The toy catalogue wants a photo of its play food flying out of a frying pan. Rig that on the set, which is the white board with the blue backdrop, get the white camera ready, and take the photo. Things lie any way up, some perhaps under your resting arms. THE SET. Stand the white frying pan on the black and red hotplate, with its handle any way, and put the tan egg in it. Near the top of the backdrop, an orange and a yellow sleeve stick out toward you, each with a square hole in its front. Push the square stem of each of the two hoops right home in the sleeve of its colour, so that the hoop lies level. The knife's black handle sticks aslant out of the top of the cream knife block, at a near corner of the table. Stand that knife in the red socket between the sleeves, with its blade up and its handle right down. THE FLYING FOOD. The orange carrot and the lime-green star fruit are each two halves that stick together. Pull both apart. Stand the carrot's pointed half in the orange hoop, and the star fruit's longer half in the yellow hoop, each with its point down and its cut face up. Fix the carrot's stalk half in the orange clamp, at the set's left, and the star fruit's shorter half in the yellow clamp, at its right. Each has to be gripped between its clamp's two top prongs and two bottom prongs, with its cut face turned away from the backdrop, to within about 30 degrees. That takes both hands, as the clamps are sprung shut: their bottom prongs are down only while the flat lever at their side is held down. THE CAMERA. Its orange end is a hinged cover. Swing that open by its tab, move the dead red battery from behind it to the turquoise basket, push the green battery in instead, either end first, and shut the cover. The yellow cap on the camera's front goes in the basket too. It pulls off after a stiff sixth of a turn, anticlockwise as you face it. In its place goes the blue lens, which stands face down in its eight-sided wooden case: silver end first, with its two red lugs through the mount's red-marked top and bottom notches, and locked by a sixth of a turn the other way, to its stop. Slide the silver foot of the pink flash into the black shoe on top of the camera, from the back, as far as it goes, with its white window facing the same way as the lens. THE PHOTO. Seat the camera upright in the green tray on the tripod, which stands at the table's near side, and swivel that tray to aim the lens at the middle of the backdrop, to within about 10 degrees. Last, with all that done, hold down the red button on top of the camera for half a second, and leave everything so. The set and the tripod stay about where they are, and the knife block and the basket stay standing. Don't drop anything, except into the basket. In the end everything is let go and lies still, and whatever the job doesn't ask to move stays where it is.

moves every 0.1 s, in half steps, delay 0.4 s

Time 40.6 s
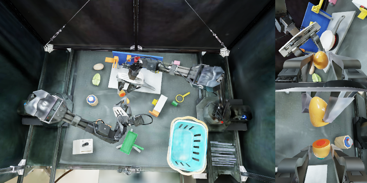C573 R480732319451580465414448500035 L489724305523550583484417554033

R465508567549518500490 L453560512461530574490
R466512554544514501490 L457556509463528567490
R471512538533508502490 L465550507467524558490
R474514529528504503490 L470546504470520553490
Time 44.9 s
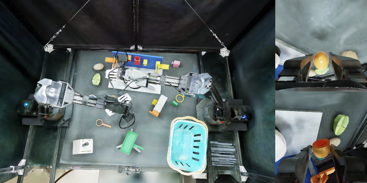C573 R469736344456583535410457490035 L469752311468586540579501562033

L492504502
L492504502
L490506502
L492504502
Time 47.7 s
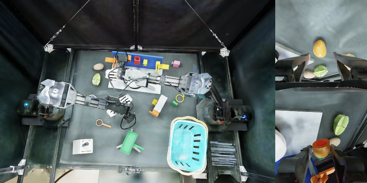C573 R469736344456583535410457490035 L469746310468588536577502564053

L411418516444480444500
L431428511442480436500
L490444540447476431500
L538452567451472430500
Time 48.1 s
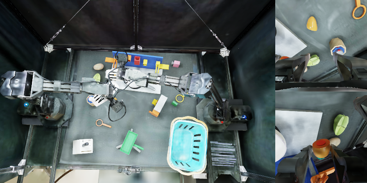C573 R469736344456583535410457490035 L452726315485598509572505569053

L569470602462472440500
L577484623471474450500
L572498628478476462500
L561504627484478469500
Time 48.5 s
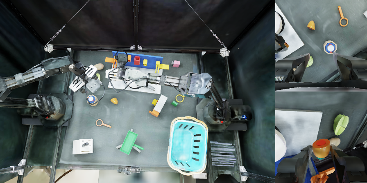C573 R469736344456583535410457490035 L446715322526594479563500577053

L548512616487482474500
L540516608490484478500
L531520589492488484500
L526522578493490487500
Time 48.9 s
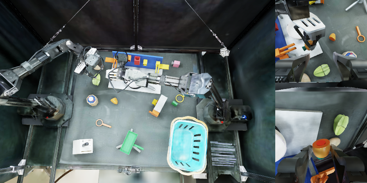C573 R469736344456583535410457490035 L456715343551581471551499586053

L522518561495494489500
L519514549496494491500
L515506535498496492500
L515500525500498494500
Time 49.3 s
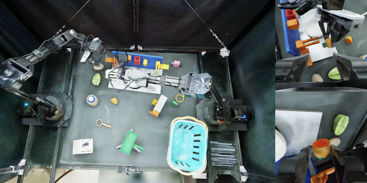C573 R469736344456583535410457490035 L460720359560575471544500590053

L513496517
L511494512
L511492510
L510492508
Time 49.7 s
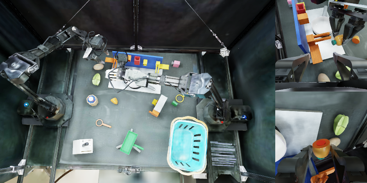C573 R469736344456583535410457490035 L461723365562573471541501591053

L510490508
L510490508
L510490508
L510490508
L507494504
L505498503
hold
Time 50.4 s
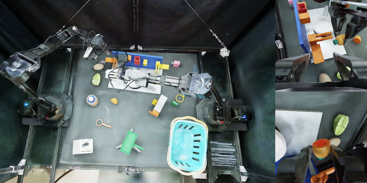C573 R469736344456583535410457490035 L461723366562573471541501591053

hold
hold
hold
L502500501500500500460
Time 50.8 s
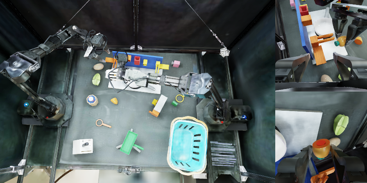C573 R469736344456583535410457490035 L462723366563572472541500591053

L502498500500500500460
L500500500500500500461
L500500500498498500480
hold
hold
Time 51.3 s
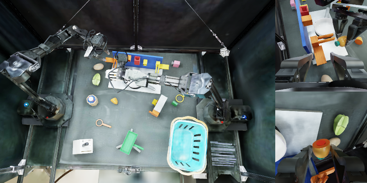C573 R469736344456583535410457490035 L462723367564572472541499591020

hold
hold
L500508498
L500516498
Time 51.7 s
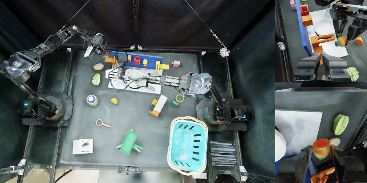C573 R469736344456583535410457490035 L462723367564572472541499591000

L500542500
L499564496
L497572497
L495570495
L496562493
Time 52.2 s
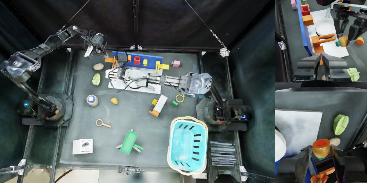C573 R469736344456583535410457490035 L463724367564572473540499591000

L494562493
L494556493
L494552491
L492544494
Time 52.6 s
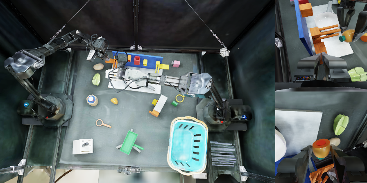C573 R469736344456583535410457490035 L463734368565571473540498591000

L492538492
L494530491
L492524492
L492520492
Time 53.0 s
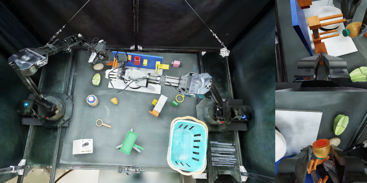C573 R469736344456583535410457490035 L463741368565571473540499592000

L491516490
L492516492
L492514492
L492514492
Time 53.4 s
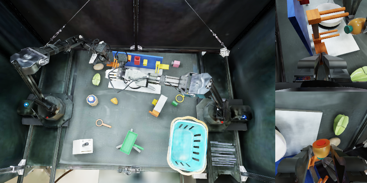C573 R469736344456583535410457490035 L464743368565571473540499592000

L492514492
L492514492
L491514490
L491514490
L492510492
L492510494
L492510494
L492512492
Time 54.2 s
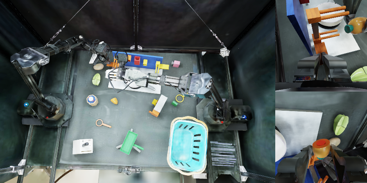C573 R469736344456583535410457490035 L464744368565571473540499592000

L492510492
L494510491
L492510492
L492510492
L492508494
L492510494
L494508493
L494508493
L494508493
L495506495
L495506495
L497506495
R505490530 L495506495
R514466587500502502490 L495506495
R521458616 L496506493
R523474597500506502490 L497506495
R514498548 L497504495
R502500516 L495506495
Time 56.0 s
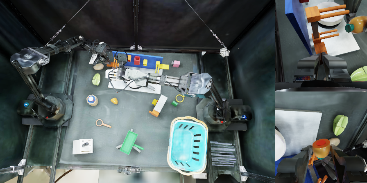C573 R468734346455583534411457488035 L463744368565571473540499592000

R498500507 L497504495
R497504505 L497506495
R497502505 L495506495
R497502505 L495504495
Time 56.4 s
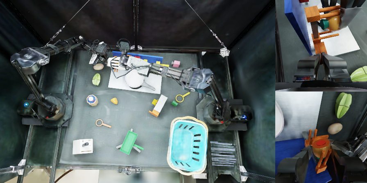C573 R471730358456582535411456491035 L463744368565571473540499592000

R499502504 L497506495
L497504495
L495504497
L495506497
L497504495
L495504497
